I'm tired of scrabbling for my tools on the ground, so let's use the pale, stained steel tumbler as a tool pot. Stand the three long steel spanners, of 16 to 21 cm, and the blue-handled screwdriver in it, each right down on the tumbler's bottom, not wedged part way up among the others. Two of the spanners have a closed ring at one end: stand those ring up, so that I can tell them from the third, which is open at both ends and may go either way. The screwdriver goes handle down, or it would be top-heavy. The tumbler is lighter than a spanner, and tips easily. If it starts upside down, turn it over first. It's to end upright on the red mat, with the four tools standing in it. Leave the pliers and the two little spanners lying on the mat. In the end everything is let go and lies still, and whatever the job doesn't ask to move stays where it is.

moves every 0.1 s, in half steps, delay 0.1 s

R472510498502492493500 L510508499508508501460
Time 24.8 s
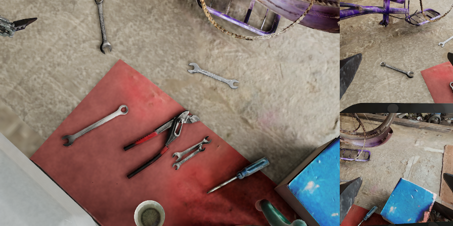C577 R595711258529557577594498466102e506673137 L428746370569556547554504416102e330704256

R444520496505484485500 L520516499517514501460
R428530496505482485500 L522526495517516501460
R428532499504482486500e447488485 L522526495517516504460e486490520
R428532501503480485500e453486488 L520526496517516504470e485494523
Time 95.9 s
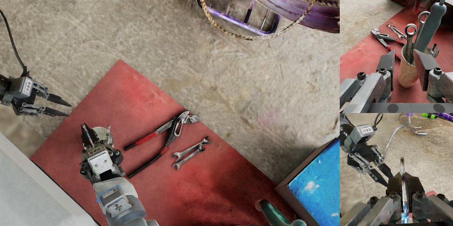C577 R456763304458534584589499545006e529707166 L444788316587544478483485403024e325682332

R488528505
R493554501
R500578494
R499582493
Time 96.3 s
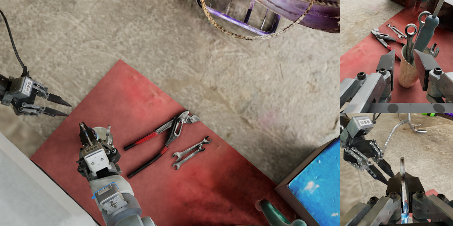C577 R454771305458535584589499545006e526711167 L444788316587544478483485403024e325682332

R498568494
R496570493e470526502
R496574493e467530502
R500562494
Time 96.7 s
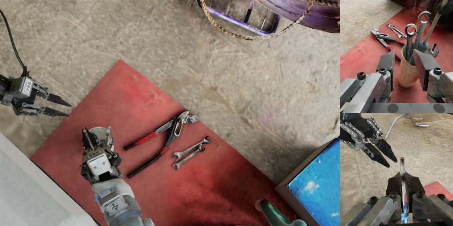C577 R453784304458535584589499545006e522716169 L444788316587544478483485403024e325682332

R500552494497500497500
R497544497
R497534497497500497500
R499530498
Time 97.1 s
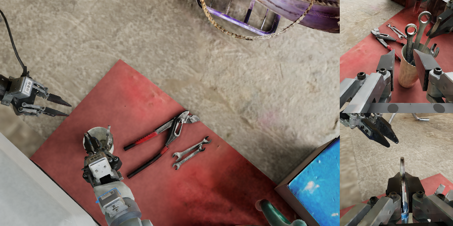C577 R453791304458536583589498545006e519720170 L444788316587544478483485403024e325682332

R497528500500500497500
R497528500
R500518500
R497512500499502496500
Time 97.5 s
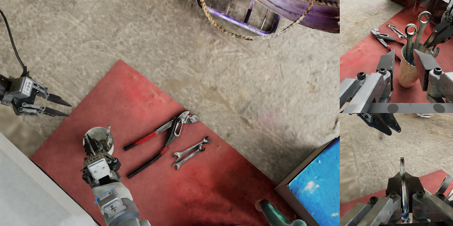C577 R452796304459537583589497545006e517722171 L444788316587544478483485403024e325682332

R493512501499502493500e485508497
R487512498499500493500
R492510499499500493500
R494510500
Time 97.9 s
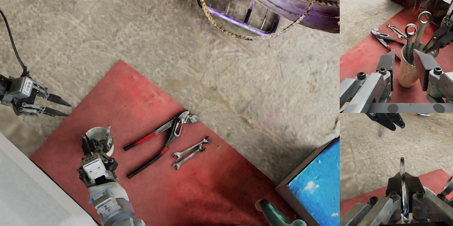C577 R451798304461539584589492545006e515723171 L444788316587544478483485403024e325682332

R492510499499500496500
R495510497
R497506497
R500504497
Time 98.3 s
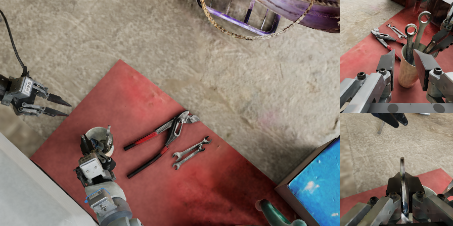C577 R449799304462540584589490545006e514724171 L444788316587544478483485403024e325682332

R500504497
R500504497
R500504497
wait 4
R507500502498500504500
R514500507495500510500
R501502502502500499500
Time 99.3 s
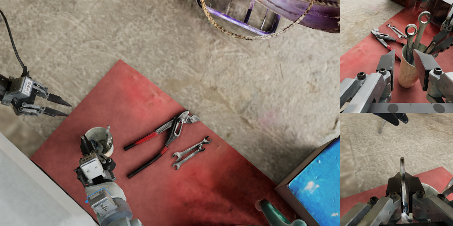C577 R450799304461540583589495545006e514724171 L444788316587544478483485403024e325682332

R488504495507500486500
R475504490505500488500
R493502498502500499500
R507500505497500508500
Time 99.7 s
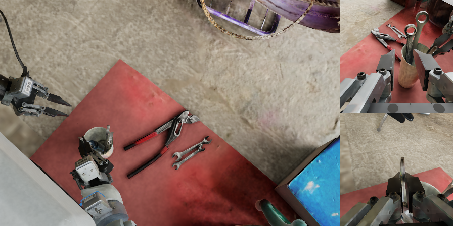C577 R448800303464540584588486545006e513724171 L444788316587544478483485403024e325682332

R512500508497500508500
R514500507497500508500
R507502502500500503500
R499504498503500495500
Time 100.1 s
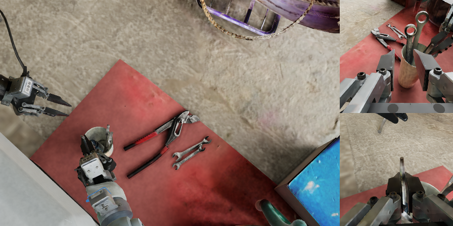C577 R450800304462540583589492545006e514724172 L444788316587544478483485403024e325682332

R496504498
R497502497
hold
hold
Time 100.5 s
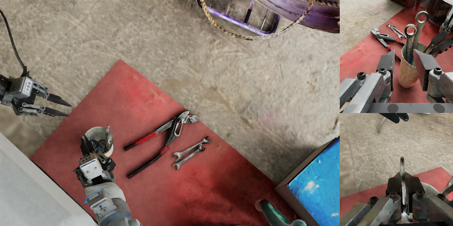C577 R449800304463540584589490544006e513724172 L444788316587544478483485403024e325682332

R500502497499500498514
R500502497499500498510
R500498500500500500506
hold
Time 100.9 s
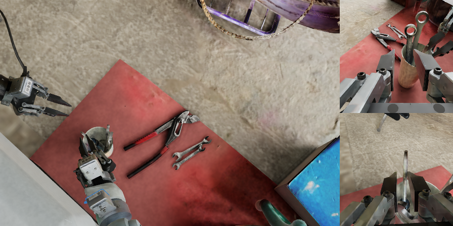C577 R449801304463540584589490545015e514723171 L444788316587544478483485403024e325682332

R510480481
R520462459
R528446447
R528434447
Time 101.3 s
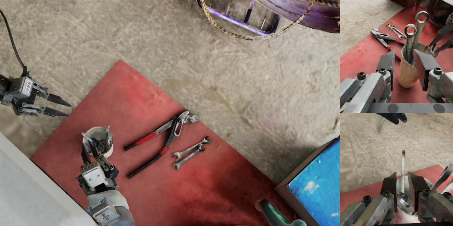C577 R452796298463541583589490545015e517718167 L444788316587544478483485403024e325682332

R538420446
R545412445
R528444471e522440473
R505478496e498484489
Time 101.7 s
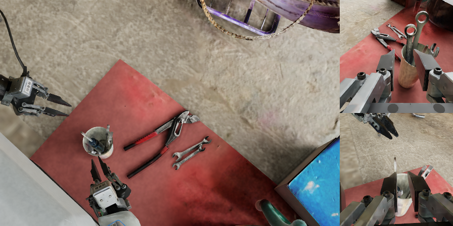C577 R461781287463541583589490545015e526701159 L444788316587544478483485403024e325682332

R497496503
hold
hold
hold
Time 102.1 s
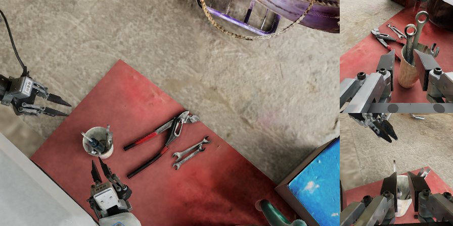C577 R461781287463540584589490544015e526700158 L444788316587544478483485403024e325682332

hold
hold
hold
hold
